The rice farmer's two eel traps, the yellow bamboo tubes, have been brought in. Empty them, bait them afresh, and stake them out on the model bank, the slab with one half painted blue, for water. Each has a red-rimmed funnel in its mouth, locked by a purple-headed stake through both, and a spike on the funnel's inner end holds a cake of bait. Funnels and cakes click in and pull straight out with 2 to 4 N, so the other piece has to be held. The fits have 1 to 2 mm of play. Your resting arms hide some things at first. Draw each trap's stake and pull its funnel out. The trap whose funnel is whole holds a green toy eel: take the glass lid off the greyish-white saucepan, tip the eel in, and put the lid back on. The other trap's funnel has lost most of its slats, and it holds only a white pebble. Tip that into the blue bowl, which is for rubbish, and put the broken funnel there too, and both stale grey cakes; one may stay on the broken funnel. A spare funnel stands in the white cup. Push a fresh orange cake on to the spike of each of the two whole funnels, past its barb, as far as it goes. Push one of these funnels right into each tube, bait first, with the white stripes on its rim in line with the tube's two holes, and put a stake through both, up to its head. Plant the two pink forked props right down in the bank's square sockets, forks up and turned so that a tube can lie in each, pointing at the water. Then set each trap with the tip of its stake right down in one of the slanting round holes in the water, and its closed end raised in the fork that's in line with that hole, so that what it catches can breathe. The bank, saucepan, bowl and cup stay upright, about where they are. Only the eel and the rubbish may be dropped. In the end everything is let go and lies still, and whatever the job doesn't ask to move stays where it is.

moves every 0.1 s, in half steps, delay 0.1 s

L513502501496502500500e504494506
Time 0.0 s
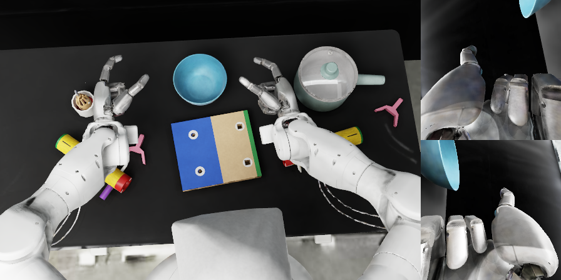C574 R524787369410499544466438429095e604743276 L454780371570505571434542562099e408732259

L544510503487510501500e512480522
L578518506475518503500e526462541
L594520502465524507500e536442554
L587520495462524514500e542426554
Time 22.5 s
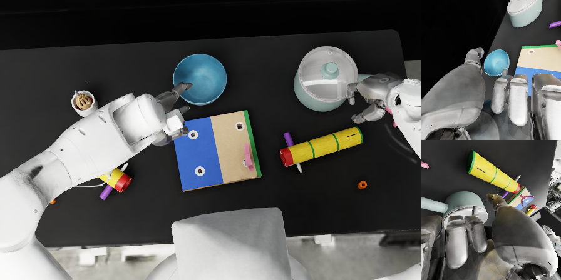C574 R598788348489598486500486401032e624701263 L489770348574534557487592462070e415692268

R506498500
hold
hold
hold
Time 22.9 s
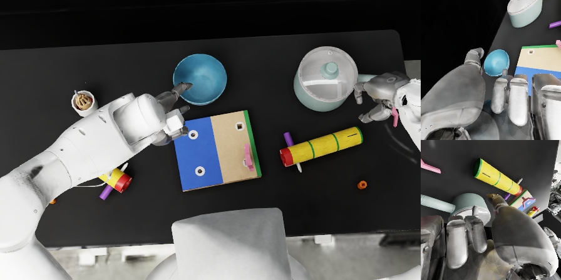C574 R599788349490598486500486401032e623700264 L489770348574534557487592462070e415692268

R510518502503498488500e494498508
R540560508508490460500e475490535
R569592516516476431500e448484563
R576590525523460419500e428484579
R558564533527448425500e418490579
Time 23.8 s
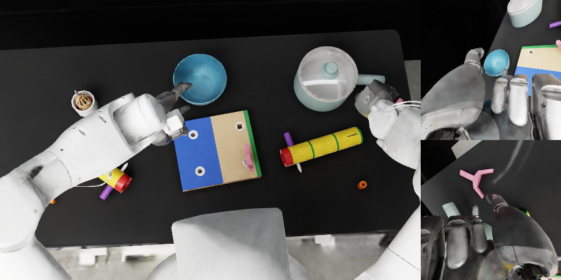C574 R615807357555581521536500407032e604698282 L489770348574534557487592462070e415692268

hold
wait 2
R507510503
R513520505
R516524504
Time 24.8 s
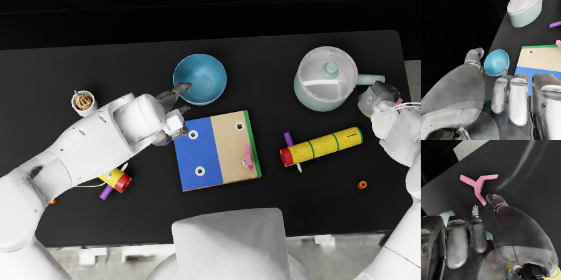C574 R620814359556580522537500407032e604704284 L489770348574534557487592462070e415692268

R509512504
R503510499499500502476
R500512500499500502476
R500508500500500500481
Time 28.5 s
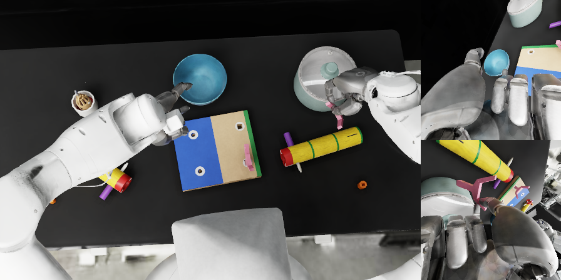C574 R576787351479596480502480402004e618701270 L489770348574534557487592462070e415692268

R349532513473508543499e444560561
R339534503470508546499e443572554
R344530494467510549499e443578544
R360526488469510548499e448576532
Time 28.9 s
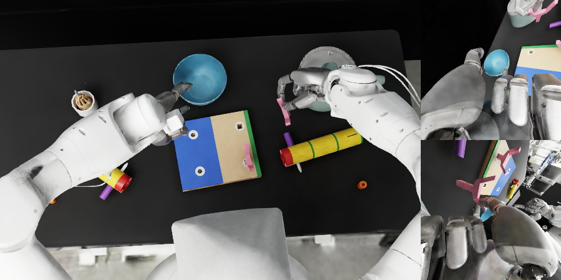C574 R540793353443574463506459409004e606715283 L489770348574534557487592462070e415692268

R382520486472510542499e455570520
R414514488478510532499e465556511
R451510493486506518499e481534505
R482504497495502507499e490514502
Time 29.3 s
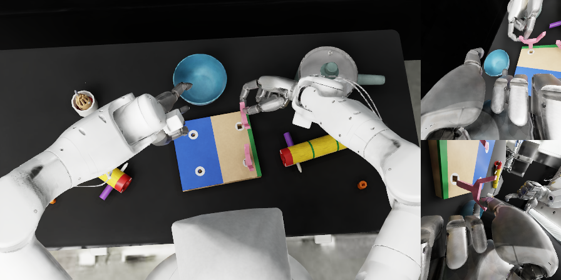C574 R521797351426552458511447416004e599726286 L489770348574534557487592462070e415692268

R496502498
hold
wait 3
R500506500
R501512498499500497499
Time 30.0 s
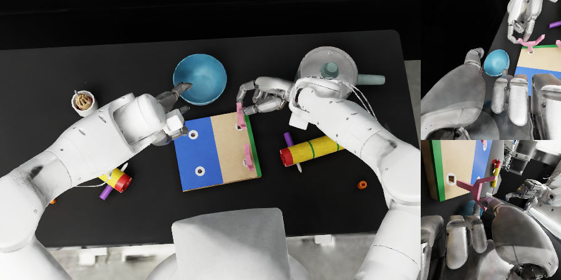C574 R520797351425551458512447416004e598727286 L489770348574534557487592462070e415692268

R501514498
R502510501
R502510501
R500510500
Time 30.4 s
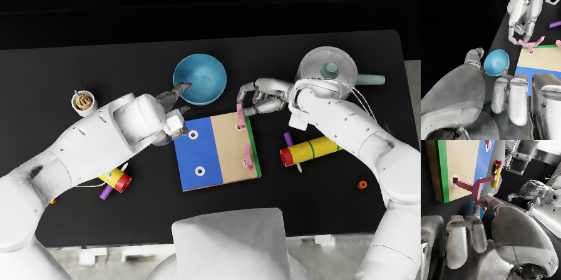C574 R521799351426552458511447416004e597728287 L489770348574534557487592462070e415692268

R499510497
R501508498
R500508500
R500508500
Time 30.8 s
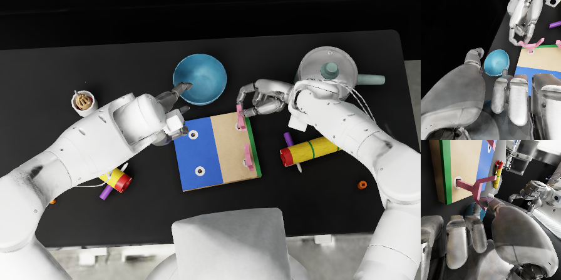C574 R521801351426552457511447416004e596729287 L489770348574534557487592462070e415692268

R500506500
R500506500
R501508498
R501508498
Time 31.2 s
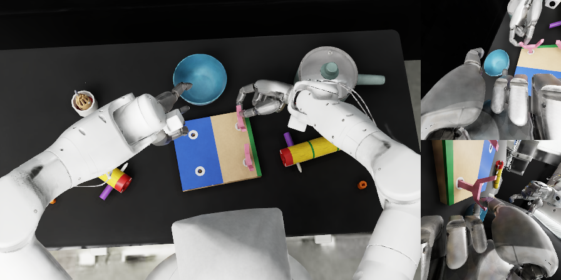C574 R521802351426552457511447416004e596730287 L489770348574534557487592462070e415692268

R500508500
R500506500
R500506500
R500508500
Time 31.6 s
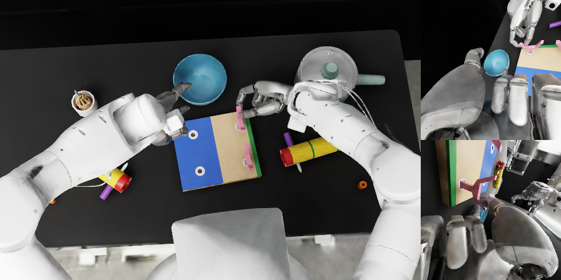C574 R521803351426552457511447416004e595730287 L489770348574534557487592462070e415692268

R501510498
R501510498
R500506500
hold
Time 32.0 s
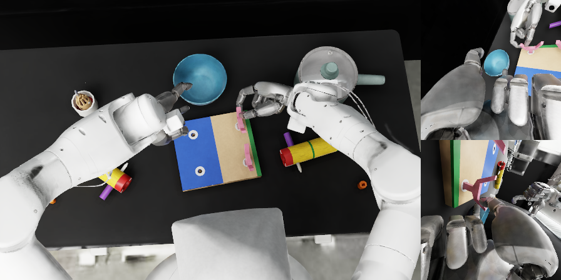C574 R521805351426552458511447416004e595731287 L489770348574534557487592462070e415692268

hold
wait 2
R501502498501502498533
R503502499501502498533
R502500501498500499521
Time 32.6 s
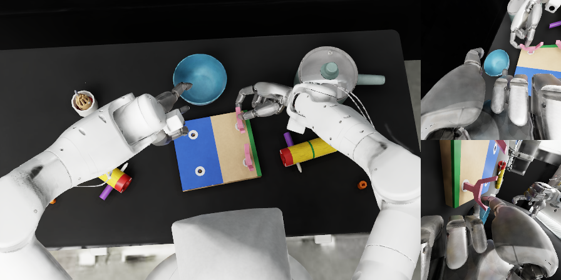C574 R521805351426552458510447416029e595731287 L489770348574534557487592462070e415692268

hold
hold
hold
hold
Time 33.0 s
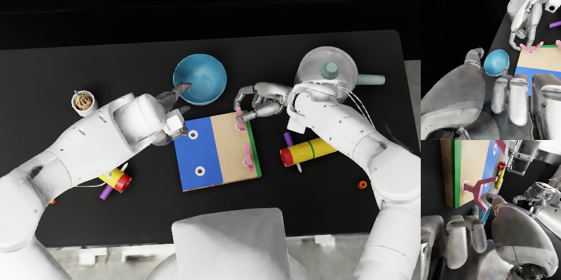C574 R521805351426552458510446416031e595731287 L489770348574534557487592462070e415692268

R506490507
R511482511
R514478514
R514478514
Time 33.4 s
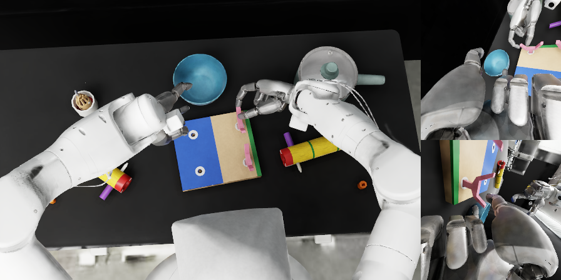C574 R522803352426552458510446416031e595730287 L489770348574534557487592462070e415692268

R512478514
R512478514
R509482510
R505492504
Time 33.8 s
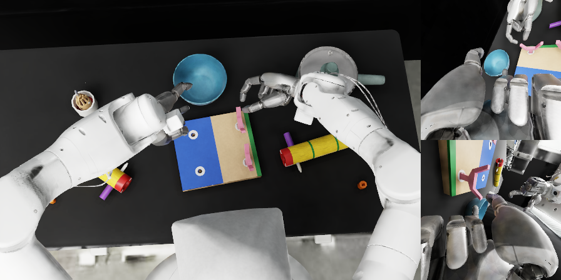C574 R525798355426552458510446416031e596728287 L489770348574534557487592462070e415692268

hold
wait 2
R505498504502500496500e502494501
R516494513507502488500e506478502
R537488526513504473500e510454502
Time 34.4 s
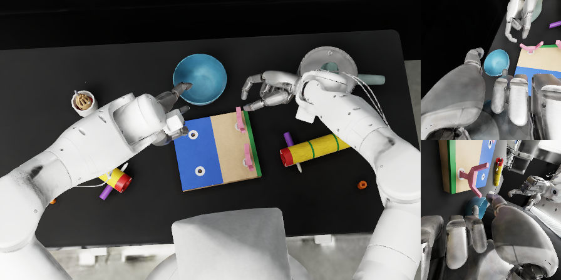C574 R526798356428556459507448415031e597724287 L489770348574534557487592462070e415692268

R561478540518508462500e514434502
R583468550523514455500e519420495
R606458553526520452500e524412488
R625446554527524451500e525410480
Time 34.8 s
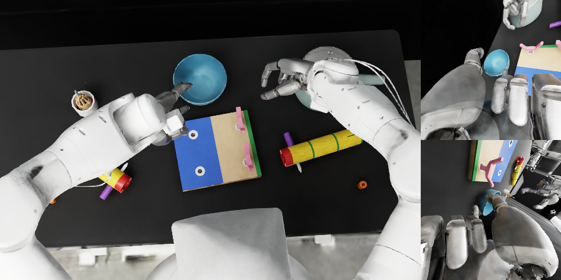C574 R544792366447581476484463409031e600710286 L489770348574534557487592462070e415692268

R638436548526528452500e525412471
R641432537526530459500e525418465
R633432525523530464500e524430462
R615440515519528471500e519444465
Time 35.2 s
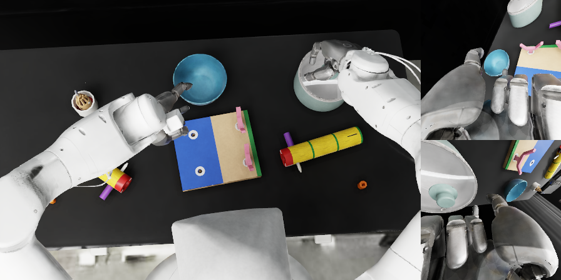C574 R573778373473596501456489411031e605694280 L489770348574534557487592462070e415692268

R588452506515522480500e514460471
R553470502508512490500e509476482
R519488501e502492494
hold
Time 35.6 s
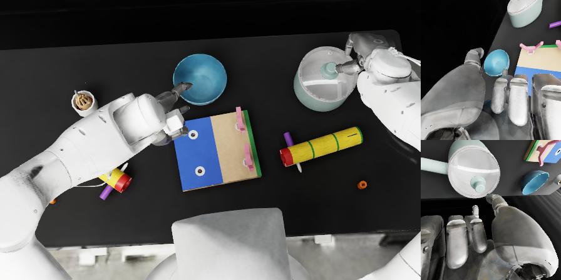C574 R585772374483598510446499416031e607688276 L489770348574534557487592462070e415692268

hold
hold
hold
R499512502500500500523
R497524503500500500523
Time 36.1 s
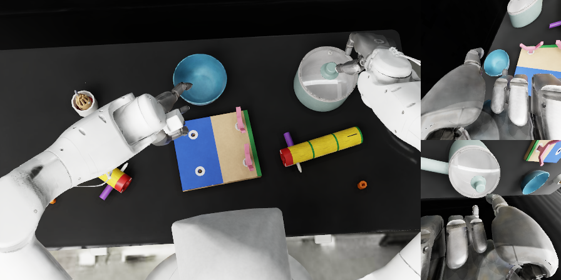C574 R586772374483598510446499416042e607688276 L489770348574534557487592462070e415692268

R493528501500500500512
R493528501
R495528502
R495528502
